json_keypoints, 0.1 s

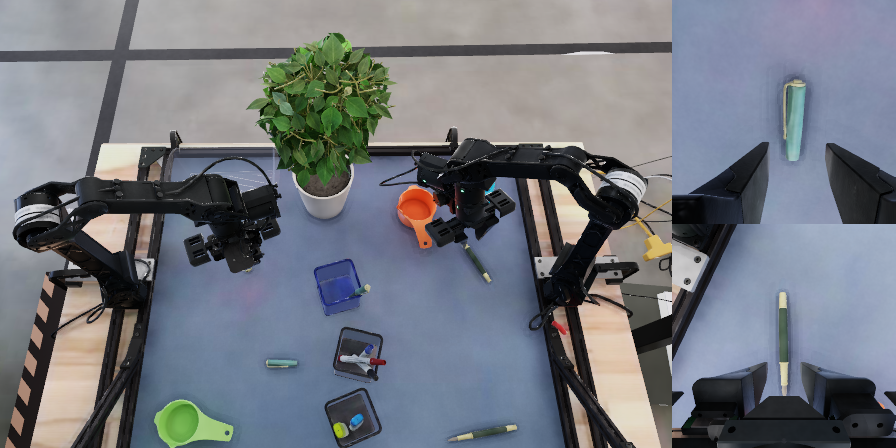R 111 -276 53, -28 -22 -94, -43 90 -8, 34. L 85 225 66, 0 -2 -100, -38 92 -2, 30. Camera -295 29 1035, 41 -1 -91, -1 -100 1
{"right": {"points": [144.5, -250.2, 165.2, 123.1, -300.4, 55.0, 99.6, -251.7, 50.7]}, "left": {"points": [85.3, 227.1, 186.3, 75.8, 247.5, 65.9, 94.7, 201.8, 66.8]}}

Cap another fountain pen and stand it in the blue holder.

{"right": {"points": [144.7, -250.0, 165.1, 123.2, -300.2, 54.8, 100.0, -251.7, 50.5]}, "left": {"points": [87.8, 226.5, 184.1, 79.8, 250.7, 64.1, 98.0, 203.5, 64.0]}}
